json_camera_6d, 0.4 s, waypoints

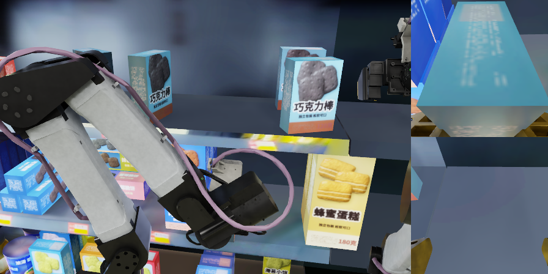R 360 -81 642, 11 19 98, 99 5 -12, 94. L 43 139 698, 17 -1 99, 98 8 -17, 34. Camera 487, 0 -93 -38
{"right": {"position": [0.360, -0.081, 0.642], "rotation": [0.068, -0.981, 0.183, 0.992, 0.047, -0.118], "gripper": 0.094}, "left": {"position": [0.043, 0.139, 0.698], "rotation": [0.073, -0.997, -0.027, 0.983, 0.077, -0.168], "gripper": 0.034}}

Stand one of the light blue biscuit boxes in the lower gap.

{"right": {"position": [0.360, -0.081, 0.642], "rotation": [0.068, -0.981, 0.183, 0.992, 0.047, -0.118], "gripper": 0.094}, "left": {"position": [0.029, 0.145, 0.702], "rotation": [0.081, -0.996, -0.032, 0.981, 0.085, -0.172], "gripper": 0.023}}
